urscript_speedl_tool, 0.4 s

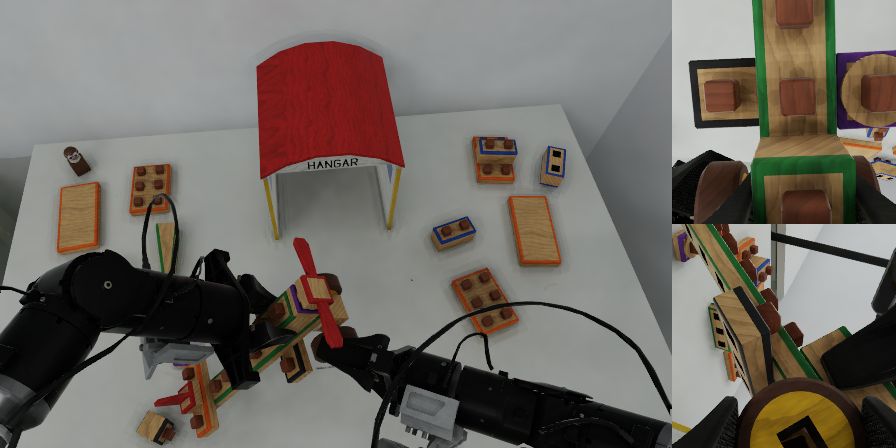R 4 559 167, -89 28 37, -33 -94 -7, 51. L -62 548 199, 62 77 17, -31 4 95, 31. Camera 772, 0 86 51, 100 0 0

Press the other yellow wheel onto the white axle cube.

speedl(in_tool([-0.003, -0.007, -0.003, 0.00, 0.00, 0.00]), a=5) # right
rq_move(225) # right
speedl(in_tool([0.000, 0.000, 0.000, 0.00, 0.00, 0.00]), a=5) # left
rq_move(255) # left
